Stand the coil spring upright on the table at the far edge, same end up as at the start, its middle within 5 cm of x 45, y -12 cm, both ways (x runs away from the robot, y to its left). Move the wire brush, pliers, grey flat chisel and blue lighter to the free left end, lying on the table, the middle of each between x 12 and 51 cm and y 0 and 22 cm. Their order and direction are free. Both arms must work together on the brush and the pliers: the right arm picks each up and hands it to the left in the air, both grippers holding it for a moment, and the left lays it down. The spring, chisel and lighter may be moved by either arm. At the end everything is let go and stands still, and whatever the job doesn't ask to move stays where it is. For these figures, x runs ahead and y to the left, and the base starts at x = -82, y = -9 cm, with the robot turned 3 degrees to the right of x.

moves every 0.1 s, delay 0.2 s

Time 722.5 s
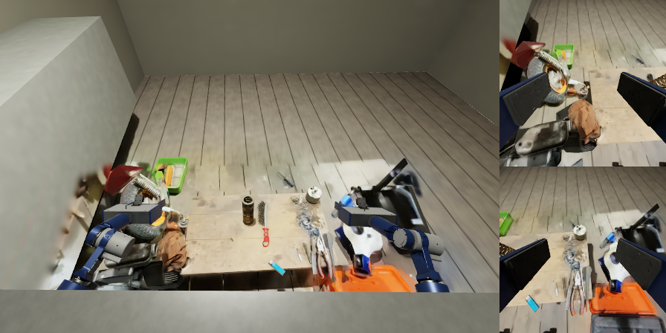C548 R596683366500568573600502498087e598632236 L402681367501567574600499499087e395632237 E500548

B514503500
B509502500
hold
hold
hold
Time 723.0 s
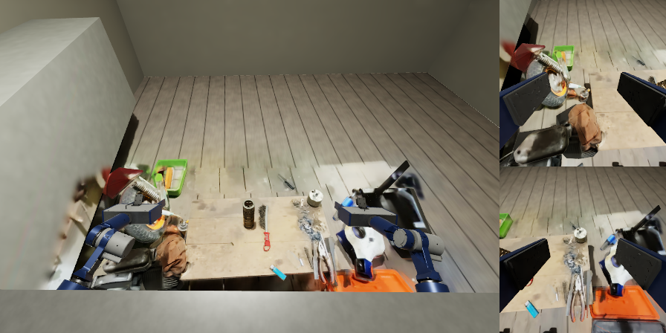C549 R594686362501568573600502497087e595635233 L400684365501567574600499499087e393635235 E500548

hold
R497503502e499500502
R486509506499499501500e495500508
R472517511498497503500e489500516
R457522516497495504500e484499523
R443526518496492504500e480498529
R429526519496490504500e477495534
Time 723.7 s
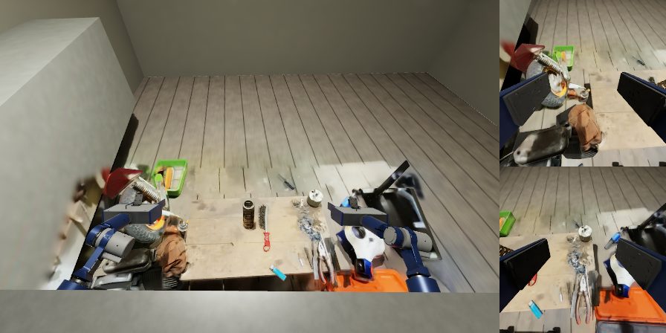C549 R584693366496570571600506500087e591634239 L400684365501567574600499499087e393635235 E500548

R418523518496488503500e475492536
R411519515497486502500e474489538
R408514510498484500500e473486537
R411509505499483498500e473483536
R418504501500483497500e475481534
